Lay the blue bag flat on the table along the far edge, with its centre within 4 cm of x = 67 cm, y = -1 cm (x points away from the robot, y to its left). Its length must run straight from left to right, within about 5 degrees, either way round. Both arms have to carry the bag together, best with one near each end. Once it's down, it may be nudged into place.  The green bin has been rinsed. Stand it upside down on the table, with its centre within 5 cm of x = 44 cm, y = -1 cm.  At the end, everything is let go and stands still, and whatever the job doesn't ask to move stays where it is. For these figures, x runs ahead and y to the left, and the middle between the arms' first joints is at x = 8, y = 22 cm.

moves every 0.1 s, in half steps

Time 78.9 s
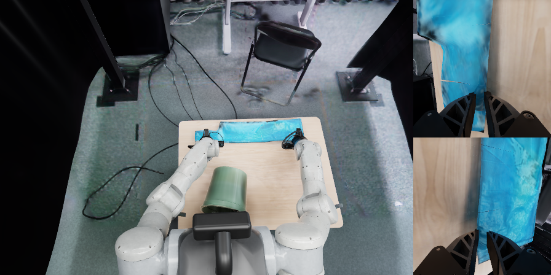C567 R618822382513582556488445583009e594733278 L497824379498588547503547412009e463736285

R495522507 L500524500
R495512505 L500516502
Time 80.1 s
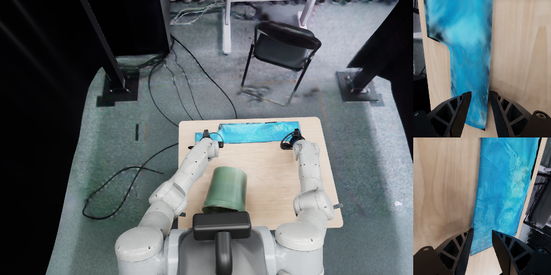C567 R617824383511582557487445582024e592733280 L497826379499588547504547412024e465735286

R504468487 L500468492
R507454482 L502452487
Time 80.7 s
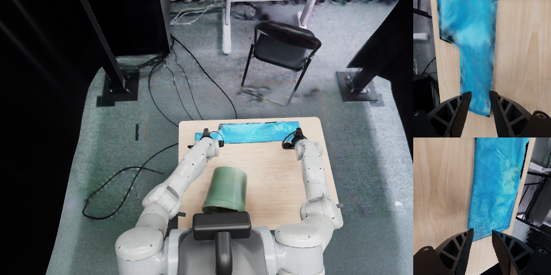C567 R617818381511582557487445582024e597733273 L497819378499588547504547412024e458737284

R504500499
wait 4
R491496487496500503500 L500496490498502498500
R481494475495502505500 L500494480495502497500
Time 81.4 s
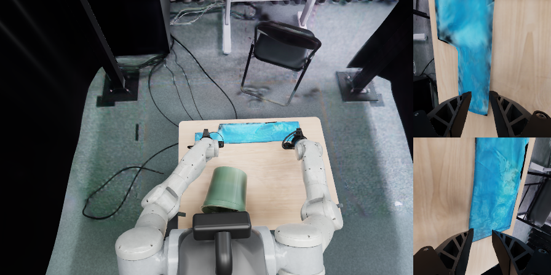C567 R615817380511582556489445583024e598733271 L497819376500589546503546411024e457738283

R462490452492502510500 L497488464493504493500
R446492433487500515500 L501484451490508490500
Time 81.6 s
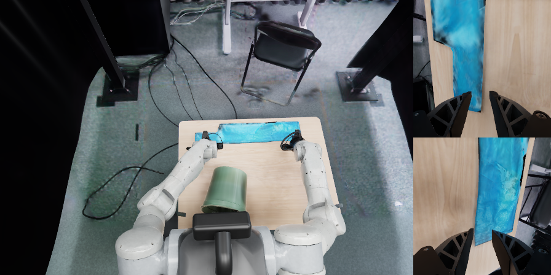C567 R611815375507585553493448585024e599734267 L497818372503590542503542409024e453739281

R438490421483500516500 L499480441487508488500
R432488413481502518500 L499478435485510487500
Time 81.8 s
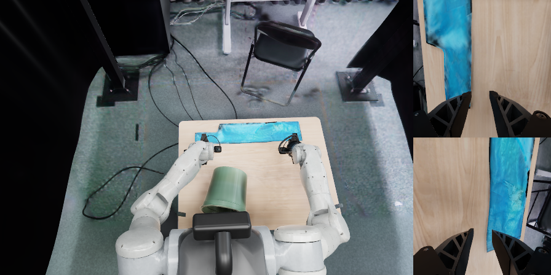C567 R604813367502588547497453588024e601734261 L496816365508592537502537407024e447740278

R425488411481502520495 L499478435485510487495
R427490408481500520495 L498480435485510487495
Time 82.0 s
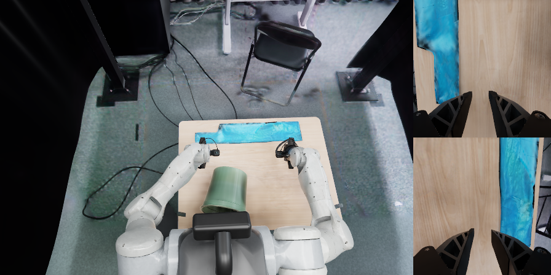C567 R598812361497590543500457590022e603734257 L496814360512594533500533406022e443741276

R427492408481500520492 L499482433485510487492
R429492408481502518494 L497482433485510487494
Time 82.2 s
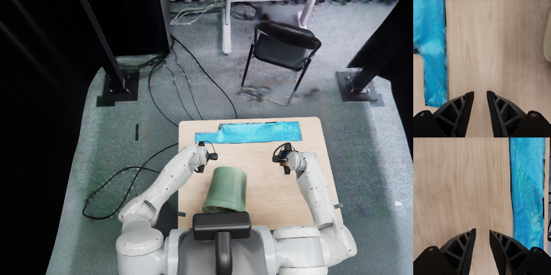C567 R591810352490592537504463593017e604734252 L496812353518595527498528404017e438741273

R427494408481502518492 L497484433485510487492
R425494409481502520494 L496484436485508487495
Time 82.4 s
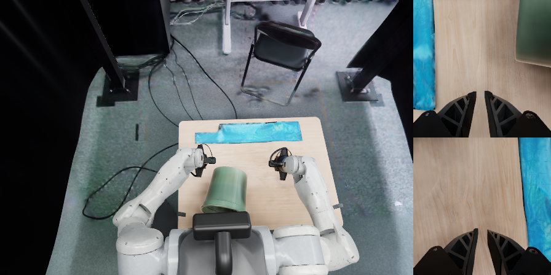C567 R581809341483594530508471595010e605734246 L496810344525595519495521402010e433741269

R425496409480502520494 L497488433485508487495
R423496409480500520500 L497488433485510487500
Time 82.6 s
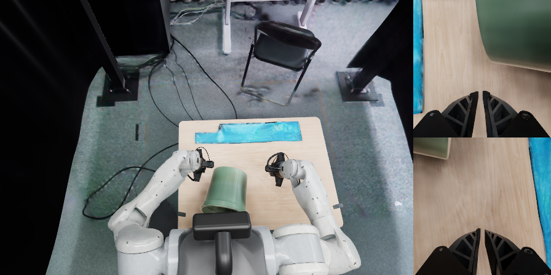C567 R574808333476594523511479597004e605733242 L496809337530595512493515401005e429740266

R421496409482502522495 L497490431483510487494
R423498409482502522500 L495490434483510487500
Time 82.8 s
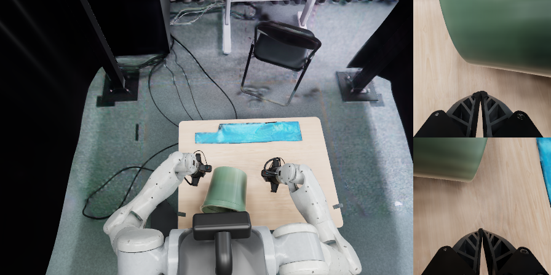C567 R566807324469593518513486598000e604733237 L495808329535594505490509401000e426740263

R431502416481502518500 L496494440486508489500
R439500426485502515500 L496496448488506490500
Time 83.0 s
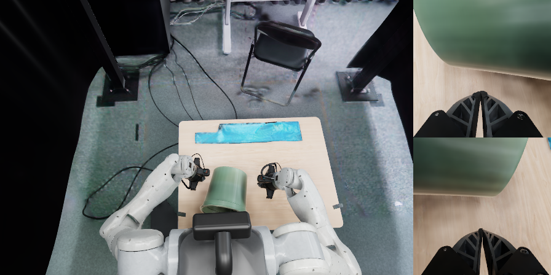C567 R561807318465593513515491599000e604733235 L495808324538593501488506401000e424740261

R450500443489502514500 L498496458490506492500
R460502453490502512500 L498496468493504493500
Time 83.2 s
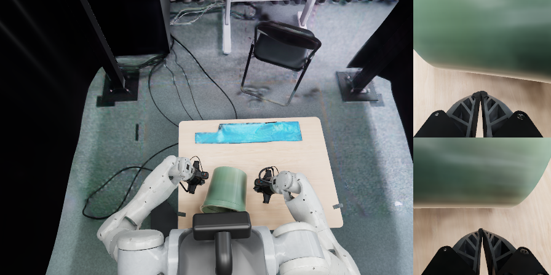C567 R555807311459591509516497599000e602733231 L495807319541591495485502401000e422739258

R473502469493500507500 L500498482497502494500
R482500479495500505500 L500498488497502496500e484488503
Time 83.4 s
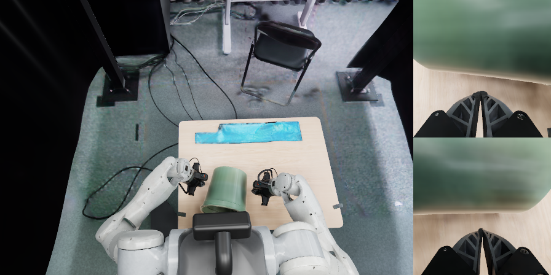C567 R553807309458590508516499599000e602734230 L495807317543590494485500401000e421739258

R490500490 L499498496e487490509
R493500495 L497498505
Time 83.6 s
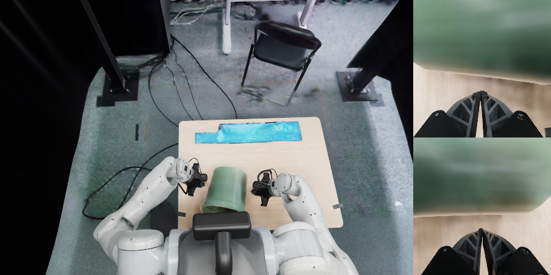C567 R552807308457590507516500599000e602734230 L495807316543590493484500401000e420738258

R495500497
R495500497
R495500497
R495500497
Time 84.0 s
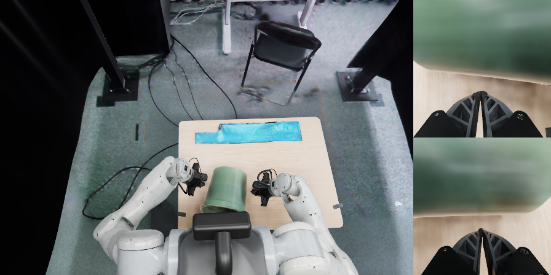C567 R552806308457590507516500599000e602734230 L495807317543590493484500401000e420738258

R497500496
hold
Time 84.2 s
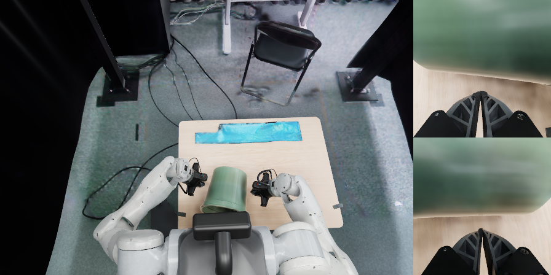C567 R552806308457590507516500599000e602734229 L495807317543590493484500401000e420738258

hold
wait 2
R485500499500502500500 L515500501500502500500
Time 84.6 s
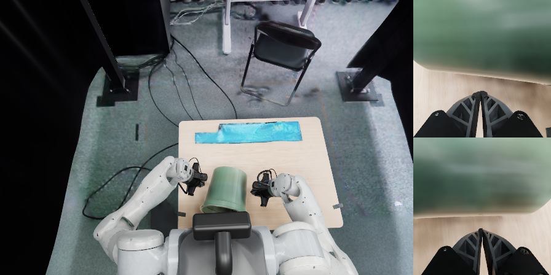C567 R551807308457590507517501599000e601734229 L495807317543590493484500401000e421738259

R471500498500504500500 L527500501500506500500
R464500501502504500500 L533500500500506500500
